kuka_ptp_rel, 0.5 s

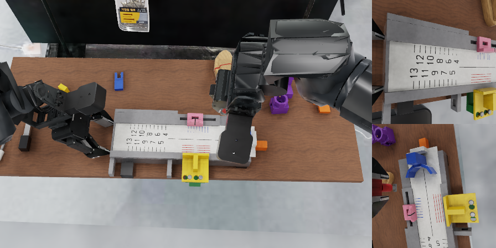R joints -75 -33 90 -85 32 -28 66, 512 -90 243, 23 7 -97, 9 99 9, 23. L joints -69 44 -105 -74 40 7 -42, 483 165 121, 2 -57 -82, -100 -4 0, 62. Camera 144 -27 936, 42 2 -91, 5 -100 0

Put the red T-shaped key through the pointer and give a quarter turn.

R: PTP_REL {A1 -0.59, A2 8.32, A3 2.15, A4 6.06, A5 3.49, A6 -2.77, A7 1.38}
R: GRIP(0.0)
L: GRIP(61.4)
